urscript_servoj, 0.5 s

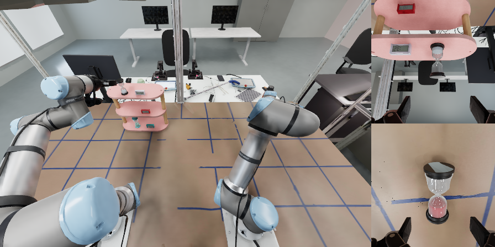R joints 58 -53 79 -96 -100 -24, 562 -621 65, -37 4 -93, -11 -99 0, 88. L joints -63 -69 -115 -26 62 -165, 559 374 517, 88 -5 -47, 6 100 0, 88. Camera -123 -47 917, 68 0 -73, 0 -100 0
servoj([1.0187, -0.9279, 1.3803, -1.6693, -1.7400, -0.4123]) # right
rq_move(0) # right
servoj([-1.0954, -1.2000, -2.0117, -0.4571, 1.0891, -2.8868]) # left
rq_move(0) # left

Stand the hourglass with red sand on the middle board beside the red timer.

servoj([1.0212, -0.8869, 1.4063, -1.7352, -1.7373, -0.4056]) # right
rq_move(52) # right
